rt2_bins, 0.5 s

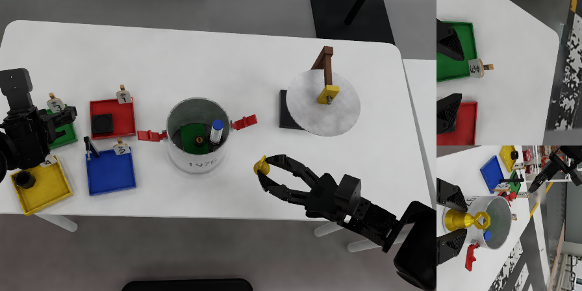R 409 -156 202, 56 75 -36, 81 -57 8, 25. L 580 347 122, 65 11 -75, 16 -99 0, 45. Camera 168 21 962, 36 -9 -93, -2 -100 8

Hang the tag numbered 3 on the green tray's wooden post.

0 125 155 131 122 133 174 255 100 90 155 121 107 87 114
